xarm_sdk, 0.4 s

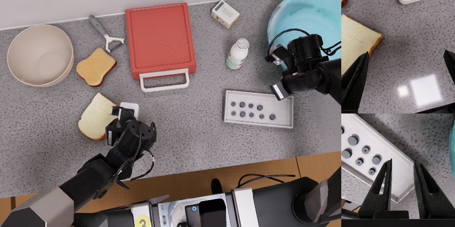R 338 -284 118, 22 12 -97, 43 -91 -1, 25. L 280 126 144, 62 -16 -77, -25 -97 0, 94. Camera 109 54 987, 22 -3 -98, -15 -99 0
right.set_servo_cartesian([337.8, -283.7, 118.1, -179.3, -14.6, 25.0])
right.set_gripper_position(220)
left.set_servo_cartesian([280.3, 126.0, 143.8, 180.0, -40.1, -14.7])
left.set_gripper_position(843)

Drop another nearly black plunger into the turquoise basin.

right.set_servo_cartesian([313.1, -237.7, 101.0, -179.7, -14.4, 33.3])
right.set_gripper_position(213)
left.set_servo_cartesian([280.2, 126.0, 143.7, 180.0, -40.1, -14.7])
left.set_gripper_position(850)
